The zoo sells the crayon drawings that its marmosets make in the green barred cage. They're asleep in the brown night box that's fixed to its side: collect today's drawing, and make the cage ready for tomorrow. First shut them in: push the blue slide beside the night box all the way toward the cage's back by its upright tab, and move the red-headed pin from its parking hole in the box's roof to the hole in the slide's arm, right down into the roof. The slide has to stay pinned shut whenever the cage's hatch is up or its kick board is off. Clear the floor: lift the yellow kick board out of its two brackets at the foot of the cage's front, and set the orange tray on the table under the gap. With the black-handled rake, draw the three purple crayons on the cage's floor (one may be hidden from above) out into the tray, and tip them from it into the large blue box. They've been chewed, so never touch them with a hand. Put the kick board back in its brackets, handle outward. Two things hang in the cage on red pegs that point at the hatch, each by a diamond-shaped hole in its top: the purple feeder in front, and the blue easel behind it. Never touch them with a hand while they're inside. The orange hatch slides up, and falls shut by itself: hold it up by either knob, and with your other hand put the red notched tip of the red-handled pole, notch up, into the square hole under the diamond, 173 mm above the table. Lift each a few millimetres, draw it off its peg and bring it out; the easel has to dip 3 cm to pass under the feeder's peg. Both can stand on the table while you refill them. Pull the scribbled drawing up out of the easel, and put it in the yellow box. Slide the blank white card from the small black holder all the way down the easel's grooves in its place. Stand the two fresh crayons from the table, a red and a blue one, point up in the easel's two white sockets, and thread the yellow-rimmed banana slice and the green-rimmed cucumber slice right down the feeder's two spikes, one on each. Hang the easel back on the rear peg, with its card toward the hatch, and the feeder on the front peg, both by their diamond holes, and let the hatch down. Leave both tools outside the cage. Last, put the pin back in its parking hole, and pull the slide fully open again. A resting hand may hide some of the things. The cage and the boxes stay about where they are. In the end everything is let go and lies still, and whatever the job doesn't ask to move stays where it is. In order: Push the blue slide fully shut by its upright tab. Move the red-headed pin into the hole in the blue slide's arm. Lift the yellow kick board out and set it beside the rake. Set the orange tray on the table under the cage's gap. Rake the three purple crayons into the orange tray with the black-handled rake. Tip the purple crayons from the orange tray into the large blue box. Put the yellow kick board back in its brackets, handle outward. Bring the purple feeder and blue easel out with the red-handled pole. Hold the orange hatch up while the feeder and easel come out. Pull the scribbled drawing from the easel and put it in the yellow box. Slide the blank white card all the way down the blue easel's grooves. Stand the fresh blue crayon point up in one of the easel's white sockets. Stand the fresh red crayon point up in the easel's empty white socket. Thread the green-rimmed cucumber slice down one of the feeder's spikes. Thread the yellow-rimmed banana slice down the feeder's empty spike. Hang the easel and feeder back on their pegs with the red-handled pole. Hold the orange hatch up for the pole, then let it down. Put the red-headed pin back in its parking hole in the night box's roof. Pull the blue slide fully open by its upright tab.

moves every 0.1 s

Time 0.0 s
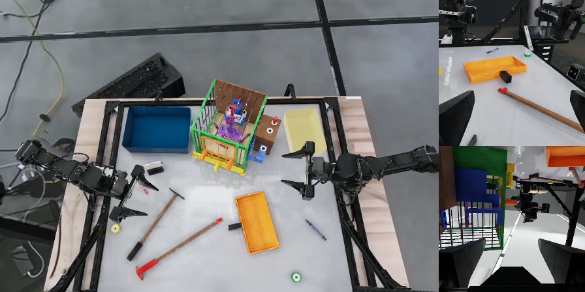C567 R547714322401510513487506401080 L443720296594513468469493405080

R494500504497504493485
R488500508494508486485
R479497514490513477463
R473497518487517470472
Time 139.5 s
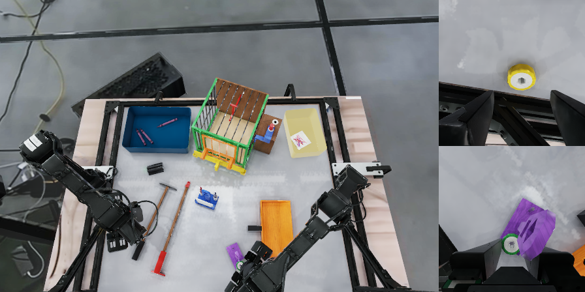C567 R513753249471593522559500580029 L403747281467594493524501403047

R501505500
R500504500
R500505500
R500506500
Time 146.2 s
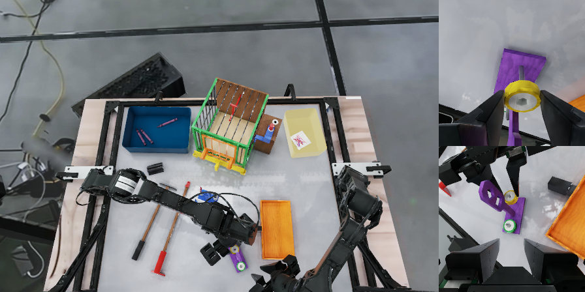C567 R524740244442576531576536554036 L509747262525591467579501561029

L500503501
L500503501
L500500501
L500497501
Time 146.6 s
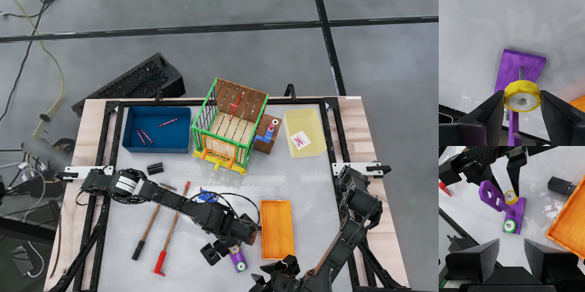C567 R524740244442576531576536554036 L509748262524591467579502561029

hold
hold
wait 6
L500502499
L500504499
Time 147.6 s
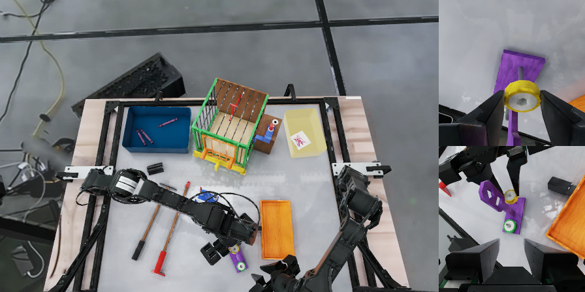C567 R524740244442576531576536554036 L509748262524591467579501561029

L500505499
L500505500
L500505500
L499505500
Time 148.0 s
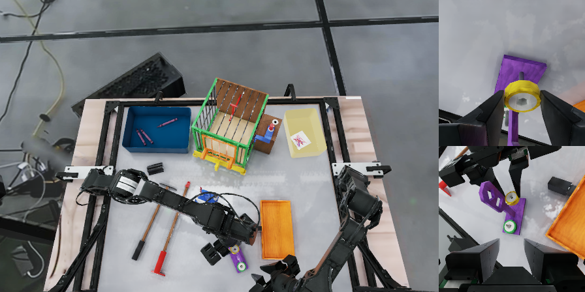C567 R524740244442576531576536554036 L509749262524591467579501561029

L500506500
L500505500
L500505500
L500505500
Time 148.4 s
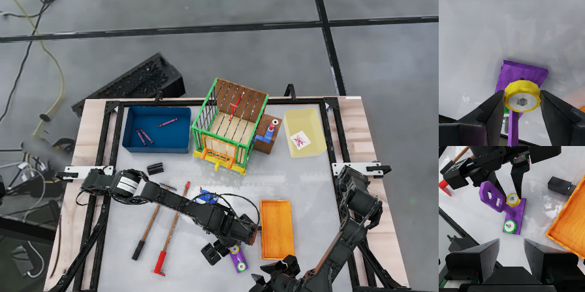C567 R524740244442576531576536554036 L509751262524591467579501561029

L500505500
L499506500
L499506500
L500505500
